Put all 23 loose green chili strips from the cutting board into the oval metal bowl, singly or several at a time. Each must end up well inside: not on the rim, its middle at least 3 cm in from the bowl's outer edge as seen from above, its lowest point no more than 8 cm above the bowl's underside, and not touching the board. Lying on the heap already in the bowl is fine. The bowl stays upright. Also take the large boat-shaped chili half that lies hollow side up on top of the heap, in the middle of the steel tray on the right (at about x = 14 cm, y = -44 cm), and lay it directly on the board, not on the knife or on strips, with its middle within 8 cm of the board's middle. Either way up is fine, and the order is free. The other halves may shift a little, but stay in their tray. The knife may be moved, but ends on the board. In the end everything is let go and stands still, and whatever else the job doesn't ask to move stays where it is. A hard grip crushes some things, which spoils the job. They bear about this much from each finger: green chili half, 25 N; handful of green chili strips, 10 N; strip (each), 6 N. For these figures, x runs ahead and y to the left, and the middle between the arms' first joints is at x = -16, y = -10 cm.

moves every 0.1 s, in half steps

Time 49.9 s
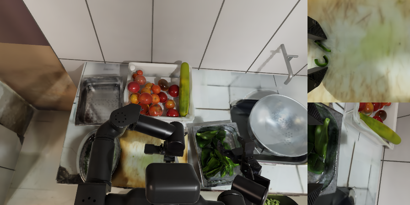C562 R600759344485556582598498519103e581752223 L522793319500600500510500599053e464689331

L498494500500500500487
L498494502500500500491e502486500
L498496502500500500487e502486500
L496496502500500502490
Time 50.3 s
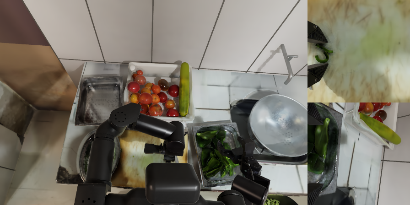C562 R600759344485556582598498519103e581752223 L522792319500600500510500600039e464687331

L498498498500502502486
L498498500500502500490
L496500500500500500494
L496498500
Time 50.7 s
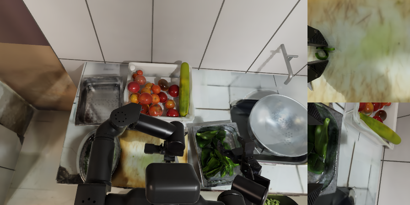C562 R600759344485556582598498519103e581752223 L522792319500600500510500599028e464687331

hold
hold
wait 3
L500500498500500500495
L500500498500500500495
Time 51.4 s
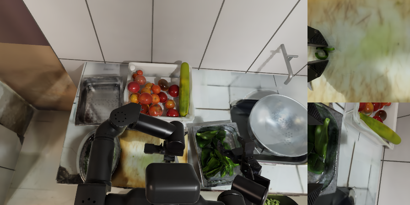C562 R600759344485556582598498519103e581752223 L522792319500600500510500600026e464687331

hold
hold
hold
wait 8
L500500500500500500505
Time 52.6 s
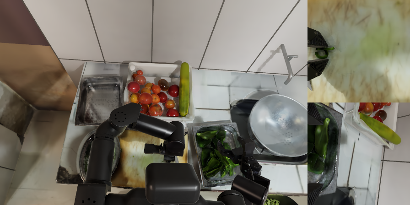C562 R600759344485556582598498519103e581752223 L522792319500600500510500600024e464687331

L500500500500500500505
L500500500500500500496
L500500500500500500494
L500500500500500500495
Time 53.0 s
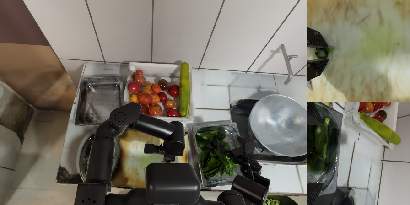C562 R600759344485556582598498519103e581752223 L522792319500600500510500600023e464687331

hold
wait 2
L500492500
L500484500
L500468504
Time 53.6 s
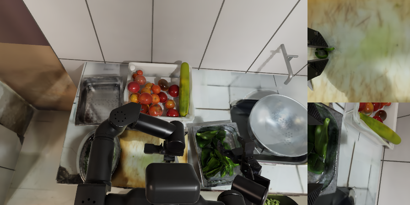C562 R600759344485556582598498519103e581752223 L522790318500600499510501600023e464685331

L500456504
L502452506
L502452506
L502468506
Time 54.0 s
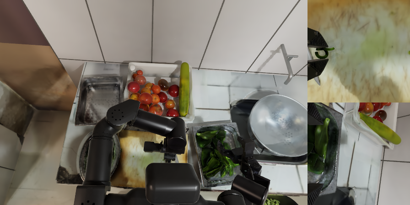C562 R600759344485556582598498519103e581752223 L522781319500600499510501600023e463680331

L502486506e502482498
hold
hold
hold
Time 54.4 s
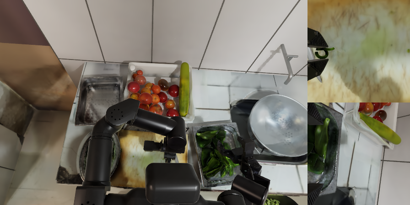C562 R600759344485556582598498519103e581752223 L522780319500600500510500600023e463678331

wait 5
L496500504e498500500
L481500515502494502500e484498501
L458500535504488502500e462494504
L435498550504482502500e440492504
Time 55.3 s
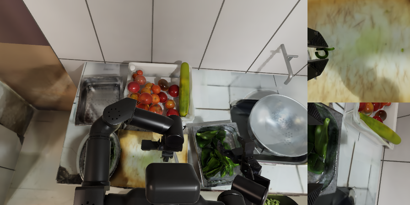C562 R600759344485556582598498519103e581752223 L517780323499600501505499600023e458677331

L415496559506476504500e420492503
L398496562508470504500e406490498
L379496559506466504500e391490491
L365494556506462504500e379490479
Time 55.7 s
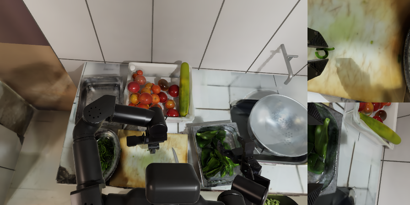C562 R600759344485556582598498519103e581752223 L496780334496600505485494599023e440676330

L357492547506458504500e372492468
L350494531504456502500e367494454
L349494515504454502500e366496440
L352494497504452502500e369502428
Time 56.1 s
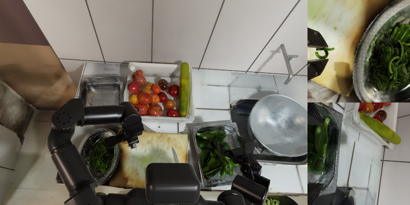C562 R600759344485556582598498519103e581752223 L468778339492599507457490590023e415675321

L361498480502452500500e377508415
L372500466500454496500e384512403
L385502455500454496500e396516396
L403504446500456494500e409522391
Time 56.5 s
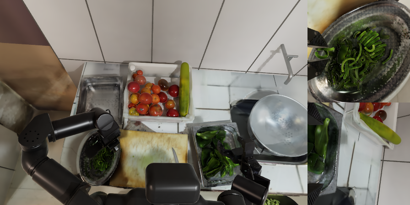C562 R600759344485556582598498519103e581752223 L443778332492600505432491572023e394677303

L420506439498458494500e423526390
L438506438498462492500e437530394
L452508439498466492500e452530397
L466508442498468492500e462530406
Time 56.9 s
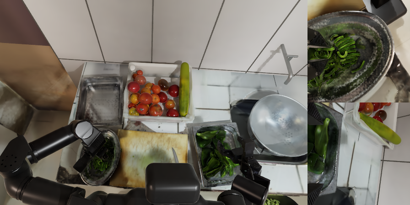C562 R600759344485556582598498519103e581752223 L432780320496600502416495553023e382683283

L477508449498472492500e473526417
L485506459498478492500e482522433
L492504468498484494500e489516451
L495504480500490498500e494510470
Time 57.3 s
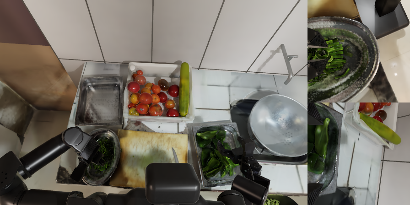C562 R600759344485556582598498519103e581752223 L430781313500600500409500542023e379686272

L498502492e497504486
hold
hold
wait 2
L498512498
